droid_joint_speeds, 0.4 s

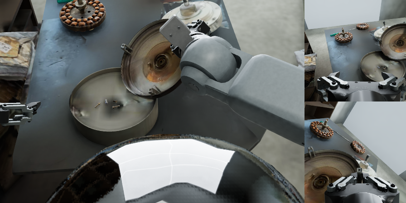R joints 22 67 -56 77 66 -41 31, 784 -10 209, 89 12 -44, 38 -73 56, 12. L joints 86 -1 -54 -118 -96 31 -16, 546 328 227, 80 -21 -56, -26 -97 -1, 101. Camera -12 -1 866, 65 7 -76, 5 -100 -5

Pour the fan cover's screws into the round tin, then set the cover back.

[-0.30, -0.39, 0.31, 0.42, 0.81, 0.10, 0.82, 1.00, 0.00, 0.00, 0.00, 0.00, 0.00, 0.00, 0.00, 0.00]
